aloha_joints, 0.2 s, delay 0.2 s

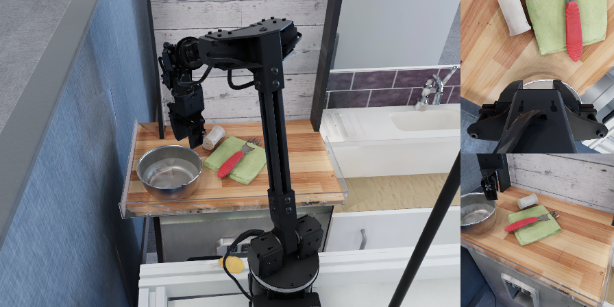R joints 25 16 13 -2 65 75, 294 137 78, -8 -5 -100, -75 -65 10, 35. Camera -341 90 586, 75 -4 -66, -5 -100 0
[0.440, 0.284, 0.219, -0.042, 1.133, 1.316, 0.68]

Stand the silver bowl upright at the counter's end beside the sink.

[0.532, 0.367, 0.081, -0.029, 1.245, 1.510, 0.69]
